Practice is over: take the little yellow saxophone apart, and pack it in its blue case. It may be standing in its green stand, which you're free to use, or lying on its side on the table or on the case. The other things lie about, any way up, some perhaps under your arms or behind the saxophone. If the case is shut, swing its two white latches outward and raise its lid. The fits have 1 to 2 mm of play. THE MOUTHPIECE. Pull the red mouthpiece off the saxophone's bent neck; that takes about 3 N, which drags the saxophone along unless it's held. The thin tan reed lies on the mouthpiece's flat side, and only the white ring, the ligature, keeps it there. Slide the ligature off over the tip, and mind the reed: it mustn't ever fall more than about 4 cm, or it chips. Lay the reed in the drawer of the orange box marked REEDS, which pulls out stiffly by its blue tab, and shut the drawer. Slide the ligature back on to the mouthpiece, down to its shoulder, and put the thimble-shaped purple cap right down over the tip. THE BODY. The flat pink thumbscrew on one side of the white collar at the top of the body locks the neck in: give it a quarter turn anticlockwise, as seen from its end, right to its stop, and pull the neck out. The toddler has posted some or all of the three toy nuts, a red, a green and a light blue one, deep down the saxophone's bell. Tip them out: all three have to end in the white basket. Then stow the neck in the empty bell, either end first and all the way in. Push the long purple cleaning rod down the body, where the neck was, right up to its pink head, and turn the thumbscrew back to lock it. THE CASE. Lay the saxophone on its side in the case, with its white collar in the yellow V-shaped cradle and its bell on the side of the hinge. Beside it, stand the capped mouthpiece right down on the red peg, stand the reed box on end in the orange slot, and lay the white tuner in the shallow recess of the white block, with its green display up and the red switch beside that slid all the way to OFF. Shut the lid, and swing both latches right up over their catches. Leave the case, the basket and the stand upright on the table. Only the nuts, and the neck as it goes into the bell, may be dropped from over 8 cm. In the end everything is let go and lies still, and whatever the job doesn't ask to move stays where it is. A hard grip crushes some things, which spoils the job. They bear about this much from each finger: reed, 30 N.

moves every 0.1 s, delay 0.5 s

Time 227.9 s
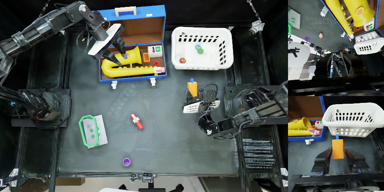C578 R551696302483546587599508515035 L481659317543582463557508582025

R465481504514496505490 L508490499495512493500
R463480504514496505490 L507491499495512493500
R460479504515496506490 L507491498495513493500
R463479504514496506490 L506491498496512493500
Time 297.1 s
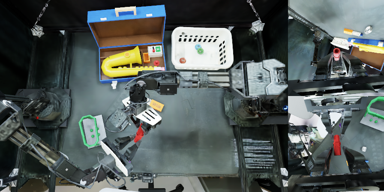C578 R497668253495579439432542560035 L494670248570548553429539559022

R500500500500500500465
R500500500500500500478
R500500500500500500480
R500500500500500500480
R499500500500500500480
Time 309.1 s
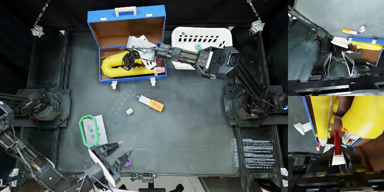C578 R516698341544588516467499594021 L485664241570548553429539559036

hold
hold
hold
R499498500
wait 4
R499499499499499500490
R499500500
R498500500
R498501500
R498502500
R499505499
R500506499
R500507499
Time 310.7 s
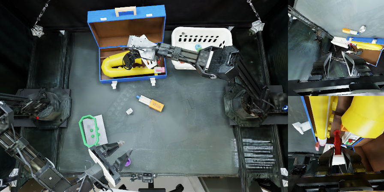C578 R517698341544588516467500594021 L485664241570548553429539559036

R500508499
R501509499
R501510499
R502509498
R502509498
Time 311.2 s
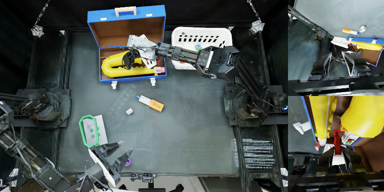C578 R516698341544588516467499594021 L485664241570548553429539559036

R503509498
R503508499
R503508498
R503508498
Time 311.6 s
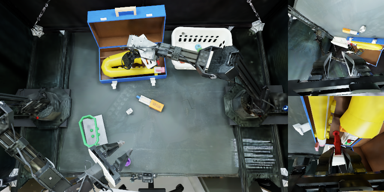C578 R515698342543589517466499594021 L485664241570548553429539559036

R502508498
R501506499
R501504500
R500502499
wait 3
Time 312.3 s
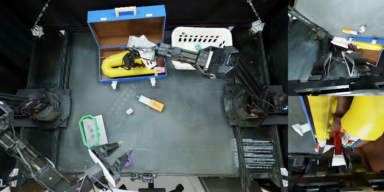C578 R516699342544589516466499594021 L485664241570548553429539559036

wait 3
R500503500
R500505500
R500507500
R500507500
R500505500
R500503500
hold
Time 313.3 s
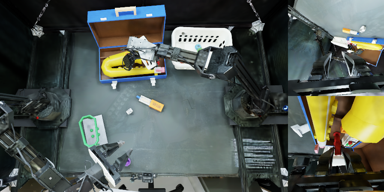C578 R516700341544588516467500594021 L485664241570548553429539559036

hold
hold
hold
R500500500499500501514
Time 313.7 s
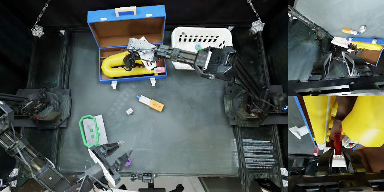C578 R516702342544588516467500594021 L485664241570548553429539559036

R499500500499500501514
R500500500500500501512
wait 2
R499497500
R499497500
R499497500
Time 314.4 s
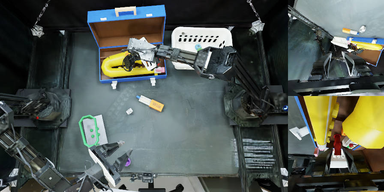C578 R516703341544589515467500594033 L485664241570548553429539559036

R500497501
R497489500
R497481499
R492471496501501503500
R489464495502502506500
R487467490504505513500
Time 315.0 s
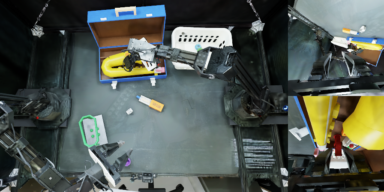C578 R516703341544589515466500594034 L485664241570548553429539559036

R487473485505508518500
R486480479506508520500
R487485475506508520500
R487486472506508520500
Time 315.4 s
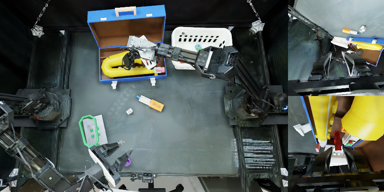C578 R516699341544589515468500595034 L485664241570548553429539559036

R486487469506508520500
R486489467506508520500
R486489466506507520500
R485491465506507519500
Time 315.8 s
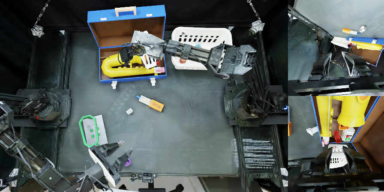C578 R513689338529594517478489597034 L485664241570548553429539559036

R485493464507508519500
R486497464507508519500
R486500463507507520500
R486505463507507519500
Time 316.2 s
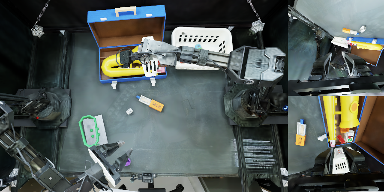C578 R508683327504597523496478597034 L485664241570548553429539559036

R486508463507507519500
R487512464507507519500
R487515464508506519500
R487518465508506518500
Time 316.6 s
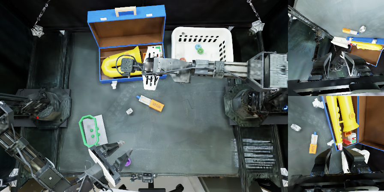C578 R504679316487595529513472595034 L485664241570548553429539559036

R488521465508506518500
R489525465509506517500
R489530465509506516500
R490534466510505516500
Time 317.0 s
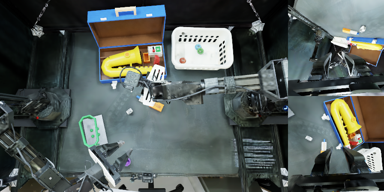C578 R501681304468587539532471590034 L485664241570548553429539559036

R491535467510506516500
R491534469510506516500
R491533470511506516500
R491532472511507516500
